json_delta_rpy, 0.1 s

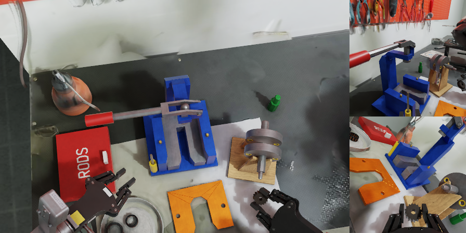R 280 -184 67, 76 60 -24, 61 -54 58, 31. L 353 94 143, 56 -80 -24, -82 -57 1, 21. Camera 170 21 918, 36 -6 -93, -15 -99 0

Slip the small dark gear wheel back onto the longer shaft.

{"right": {"position": {"x": -0.4, "y": 3.3, "z": 7.4}, "rotation": {"roll": -3.3, "pitch": -6.3, "yaw": 0.6}, "grip": 0.28}, "left": {"grip": 0.31}}
